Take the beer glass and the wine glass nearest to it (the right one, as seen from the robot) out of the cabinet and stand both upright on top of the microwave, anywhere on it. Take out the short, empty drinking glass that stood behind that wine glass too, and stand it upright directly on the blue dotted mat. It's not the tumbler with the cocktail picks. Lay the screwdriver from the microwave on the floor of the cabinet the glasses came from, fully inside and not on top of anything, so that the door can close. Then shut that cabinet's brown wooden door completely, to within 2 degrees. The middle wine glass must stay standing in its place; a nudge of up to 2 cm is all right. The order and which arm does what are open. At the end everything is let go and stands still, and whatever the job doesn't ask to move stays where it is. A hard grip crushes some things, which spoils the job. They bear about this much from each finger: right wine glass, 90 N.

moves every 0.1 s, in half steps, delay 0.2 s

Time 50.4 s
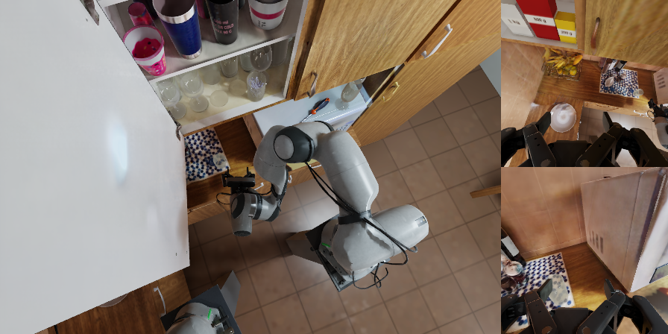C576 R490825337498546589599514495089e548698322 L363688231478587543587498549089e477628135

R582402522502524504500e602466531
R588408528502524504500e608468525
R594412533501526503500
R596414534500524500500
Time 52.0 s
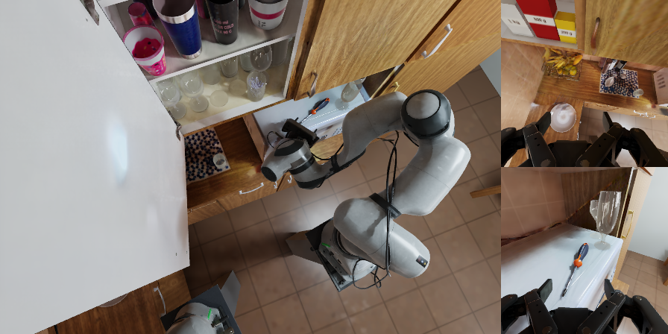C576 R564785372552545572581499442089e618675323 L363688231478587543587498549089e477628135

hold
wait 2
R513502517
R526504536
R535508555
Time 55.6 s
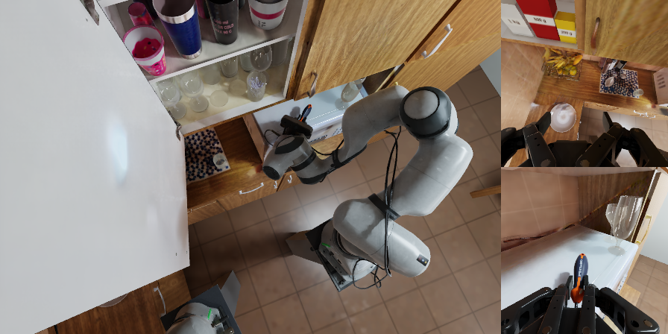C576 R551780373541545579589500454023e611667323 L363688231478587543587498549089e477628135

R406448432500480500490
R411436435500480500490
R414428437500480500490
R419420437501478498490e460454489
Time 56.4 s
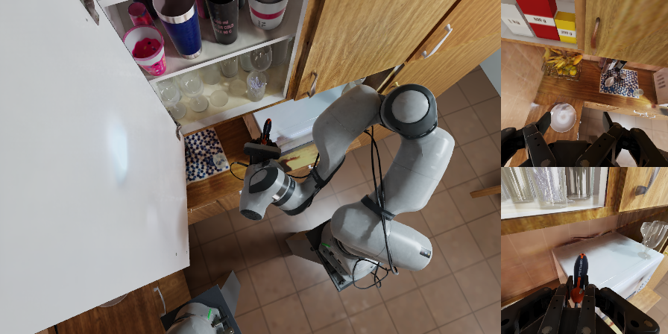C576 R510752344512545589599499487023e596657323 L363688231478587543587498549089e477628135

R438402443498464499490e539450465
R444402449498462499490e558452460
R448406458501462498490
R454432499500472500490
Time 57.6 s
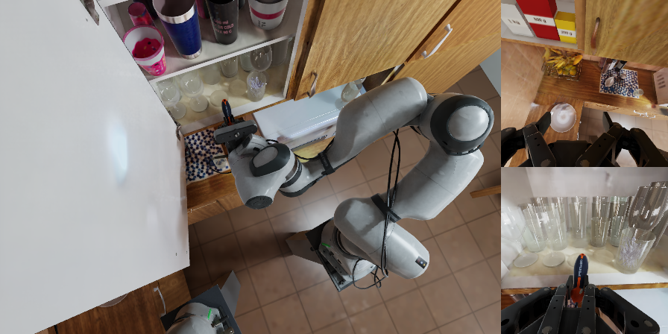C576 R481722354475545586596500529023e610649315 L363688231478587543587498549089e477628135

R470510580e475504511
R470510580e473504510
R469506581
R473508567
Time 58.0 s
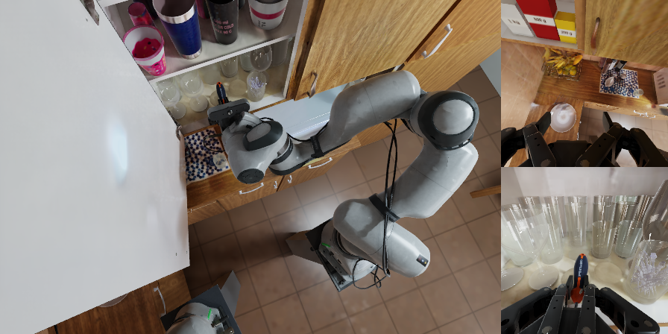C576 R476724372475545585596500529023e606652318 L363688231478587543587498549089e477628135

R477514556
R484520535
R488522525
R492514509
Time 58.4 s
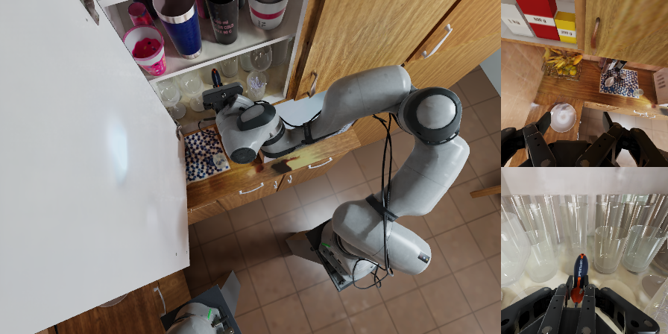C576 R472727384475545586596499529023e602654321 L363688231478587543587498549089e477628135

R496504502e492494498
Re496490495
hold
hold
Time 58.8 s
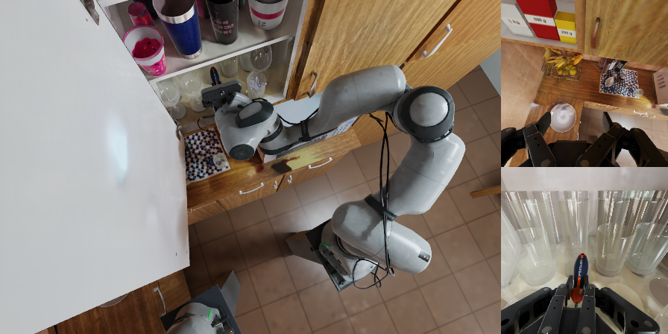C576 R471728385474545586596499529023e601656322 L363688231478587543587498549089e477628135

hold
hold
R500500500500500500520
R500500500500500500520
R500500500500500500520
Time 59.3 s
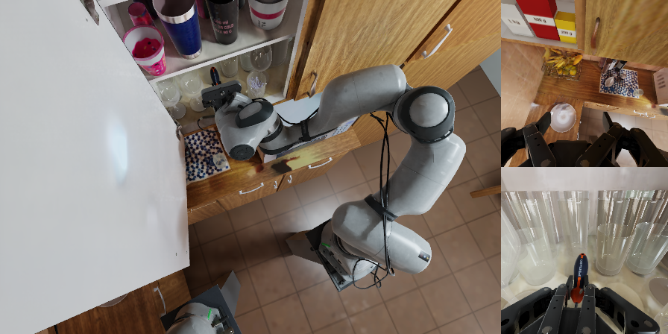C576 R471728385474545586596499529023e601655321 L363688231478587543587498549089e477628135

R500500500500500500512
R505492484
R510484467
R517478454
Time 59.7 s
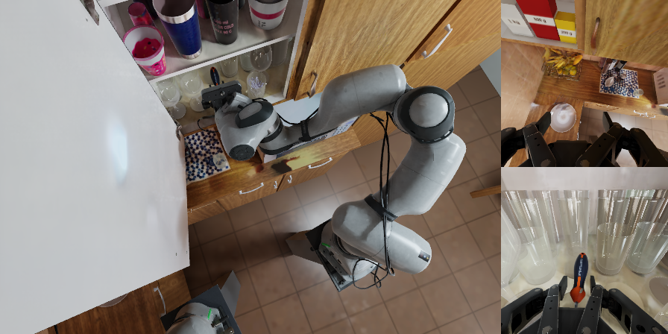C576 R471729384474545585596500529044e601654321 L363688231478587543587498549089e477628135

R522478455
R521480448
R523478437
R530474420e520458465
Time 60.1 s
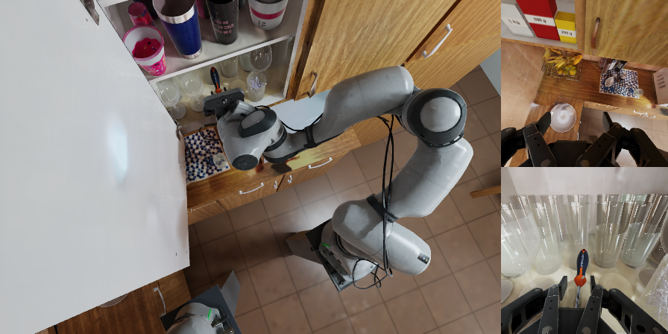C576 R474725374474545585596500529044e604649317 L363688231478587543587498549089e477628135

R533470411e523456460
R534468409
R532470412
R527478433
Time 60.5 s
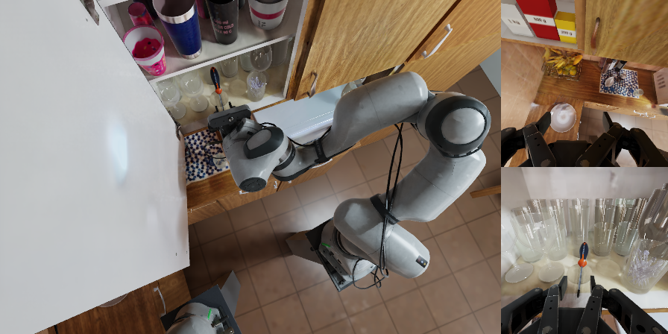C576 R479719356474545585596500529044e608643311 L363688231478587543587498549089e477628135

R523482449
R510488478
R503494495e504496493
R501498503e500496496
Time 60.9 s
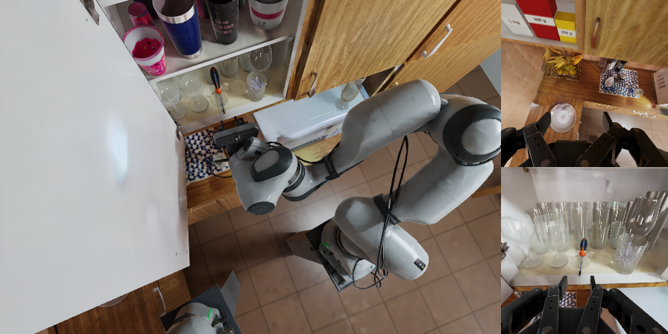C576 R483716344474545585596499529044e611641308 L363688231478587543587498549089e477628135

hold
hold
R502496501
hold
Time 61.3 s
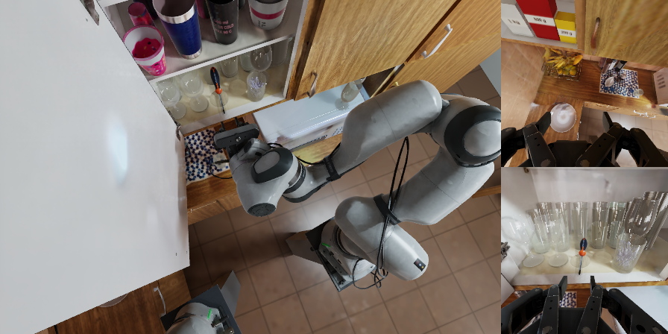C576 R483716345474545585596499529044e611640308 L363688231478587543587498549089e477628135

hold
hold
hold
hold
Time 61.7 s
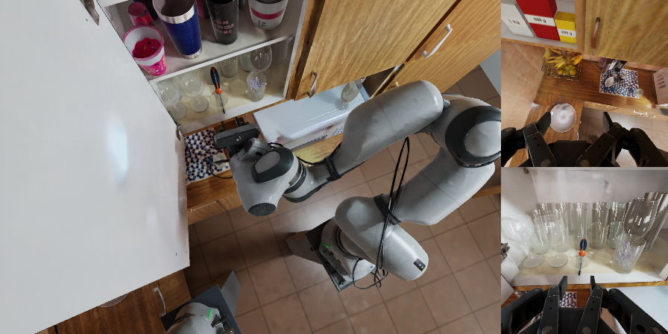C576 R484716345474545585596500529044e611640307 L363688231478587543587498549089e477629134

R507500476 L515494511502510501460
R515500453 L531488522505522503460
R534510457499502497500 L556478539511536502460
R544520479496504495500 L567474543512546503460
R564542514488506493500 L573470549513550501460
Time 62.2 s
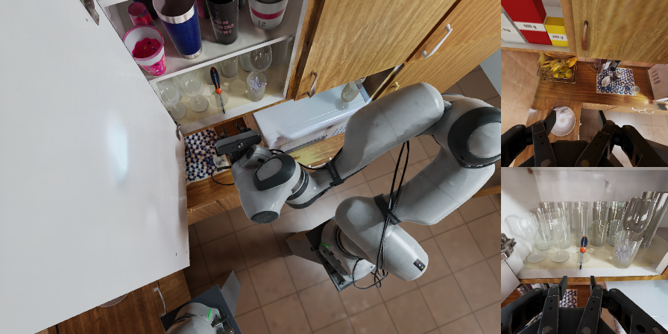C576 R487717338475545585596498529044e614641306 L369685235483586549594499535065e475631130

R578554533484506488500 L570470550513548501460
R588566548479506488500e576518465 L570470550514550499460
R588566548479506488500e571514458 L570470550514550499466
R591566546481506489500 L571468548514550496476
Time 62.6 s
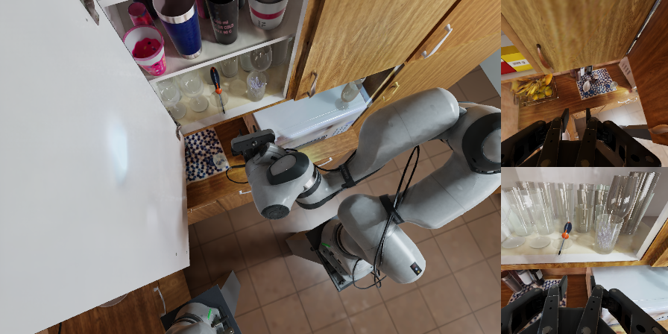C576 R503728343483557581597494524044e625644302 L385679246502580560600499497024e466637121

R592566544483506490500 L571468548514550496487
R598560543485504494500 L571468548512550495500
R602554543487502495500 L569470549513548494500
R608544537490500497500e553500415 L568470551511550493500
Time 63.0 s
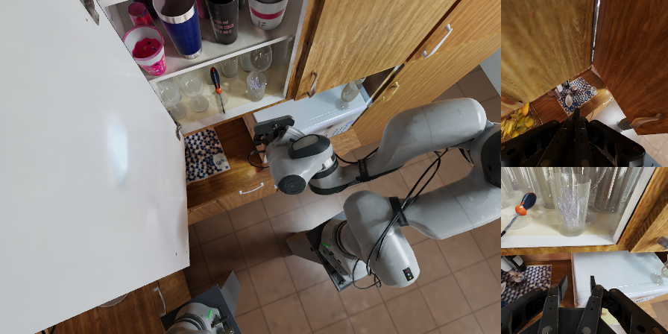C576 R523741353492568573597489520044e638647291 L401673256527573562592499460000e450638118

R612538534492500498500e543492409 L568470551511550493500
R616530530 L567468548509550492500
R617526529 L567468548510548490500
R615522525 L574474540508538491500
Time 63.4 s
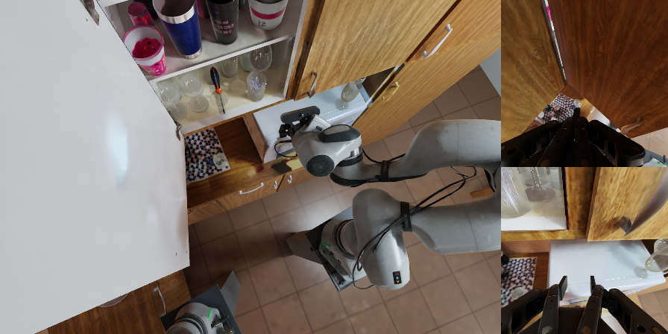C576 R548749361495573569597488520044e649649274 L417666266553567553571500429000e432636122

R611518525502500501500e511496421 L582480534504528493500
R582514522e500490452 L588490516502514497500
R558514515 L583498509
R523508509 L567502504500496500500
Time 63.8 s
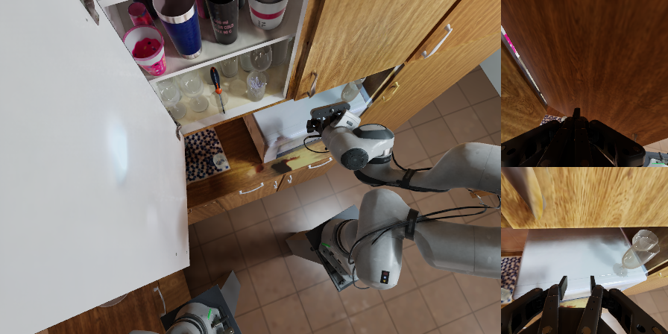C576 R571753366494572569597489519044e654650258 L434662273567562541553500415000e422634129

R508504502 L552500502500494500500
L556498507500490500500
L573500510501484498500
Re490484506 L597502519503482499500
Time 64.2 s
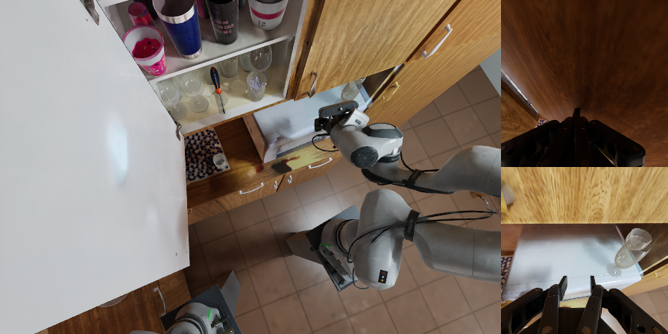C576 R573754366494572569597489520044e653648255 L446662275565562544557500418000e424634127

Re487482506 L600502527503480499500
L594500538501478498500
L590500545501478498500
L586500554501478498500
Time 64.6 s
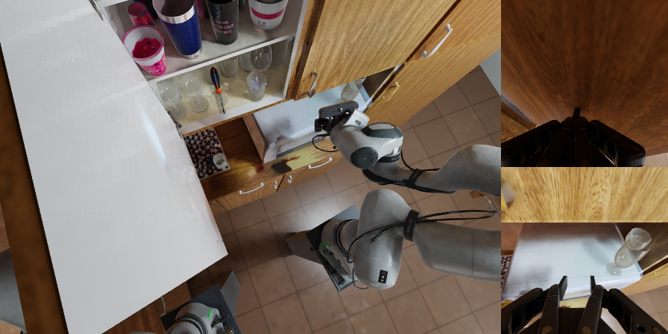C576 R574754367494572569597488520044e652647256 L466662280558561554568500427000e429633126

L582500561501478498500
L576500569501480498500
Re491486504 L571498573500480500500
Re488484505 L561498582500478500500
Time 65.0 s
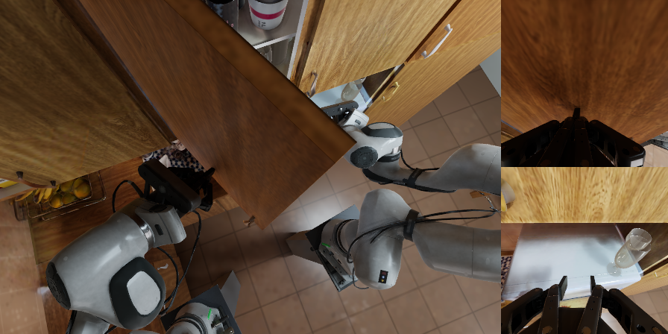C576 R574754367494572569597489520044e652646256 L483663292549560563579500438000e434626135

L557498586503478499500
L545498590503478499500
L539498592501478498500
L531498594500478500500
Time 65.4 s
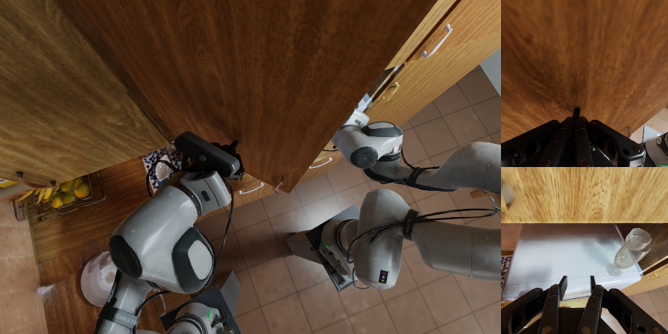C576 R574754367494572569597489520044e651645257 L495663310539559571588500452000e444616152

L525498593502478501500
Re489486503 L514498584502480501500
Re488484505 L508498578502482501500
L502498568500484500500
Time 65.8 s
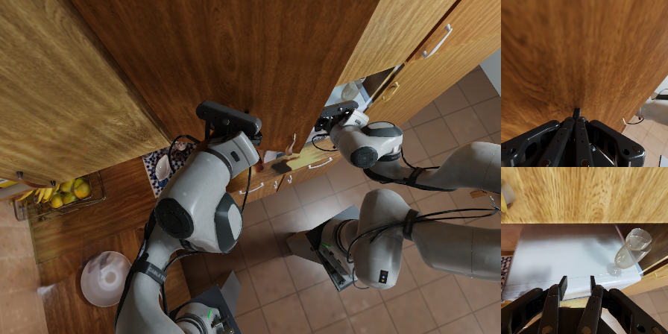C576 R574754367494572569597489519044e651644257 L500663329528558576594500466000e455612169

L500498564500486500500
L498498552500488500500
L496498544502490501500
L498500536502492501500
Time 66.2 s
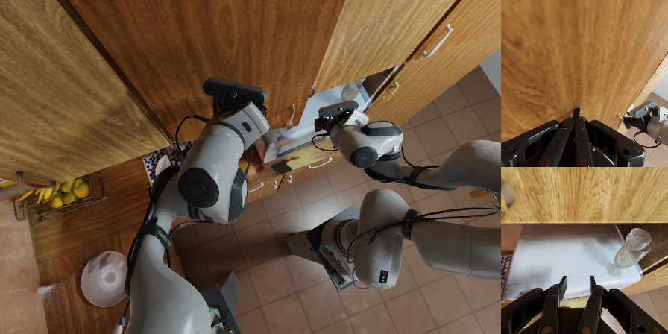C576 R574754367494572569597489520044e649643257 L500662342520558579597500476000e460611180

Re491488504 L496500535500492500500
Re488486505 L496500530
L495498525500496500500
L496500519500496500500
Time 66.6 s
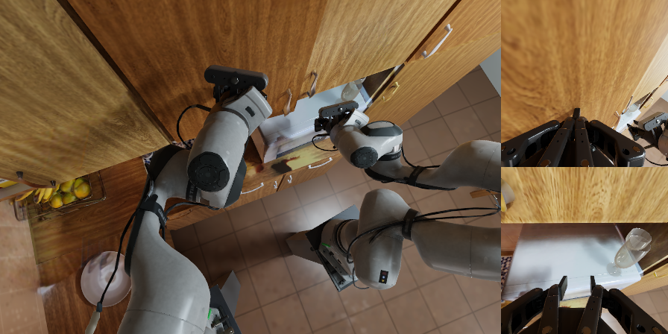C576 R574754366494572569597489520044e649643257 L499662349515558580598500481000e461612187

L497500517500496500500
L498500511
L500500504
hold
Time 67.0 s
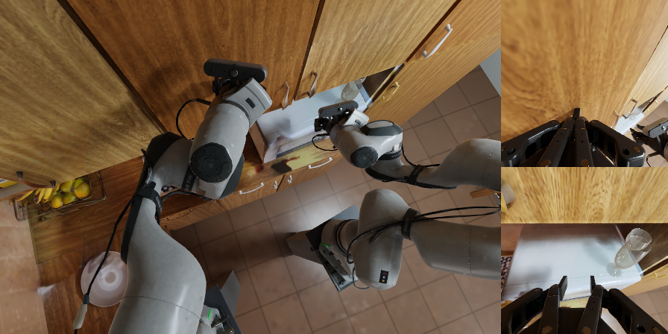C576 R574754367494572569597489520044e648642258 L498662352514558581599500483000e460612190

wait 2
L501498482
L500494463
L503490435500500500540
L505488424500500500540
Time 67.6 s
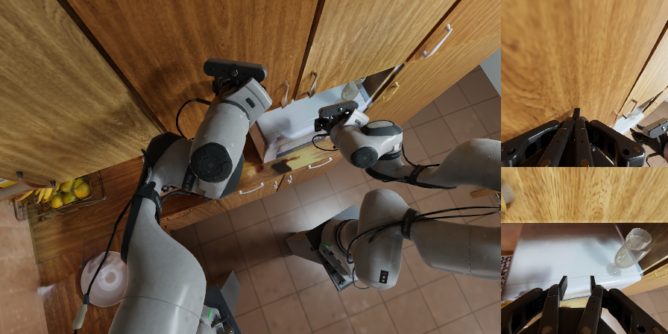C576 R574754367494572569597489520044e648641258 L498662349514558581599500483000e461612186

L502492437500500500537
L499494453500500500527
L498498480500500500517
L500500493500500500507
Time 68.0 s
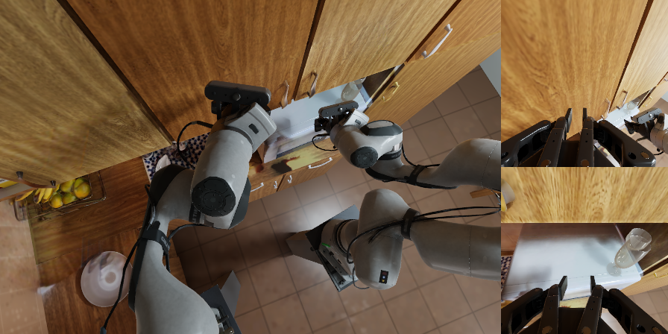C576 R574754367494572569597489520044e648641258 L499659336513557581599500484033e464612174

hold
hold
hold
hold
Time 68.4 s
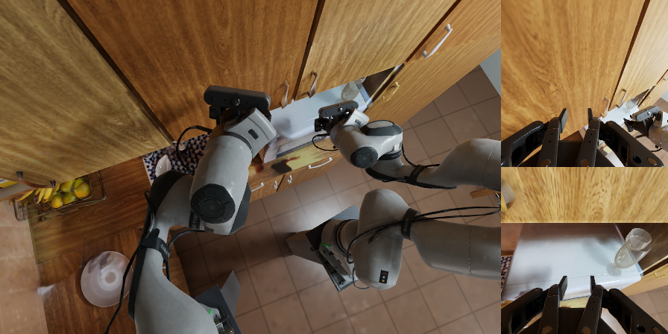C576 R574754367494572569597489520044e648641258 L499659335513557581599500484040e464612172

hold
hold
hold
hold
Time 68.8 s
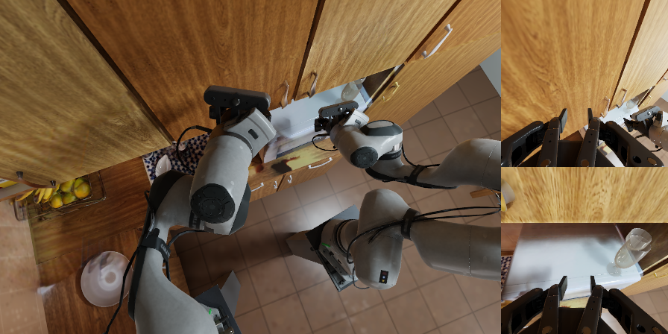C576 R574754367494572569597489520044e648641258 L499659335513557581599500484040e464612172

hold
hold
hold
hold
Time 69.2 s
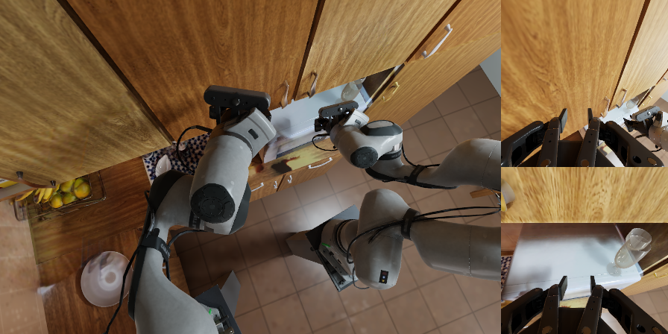C576 R574754367494572569597489520044e648641258 L499659335513557581599500484040e464612172

done
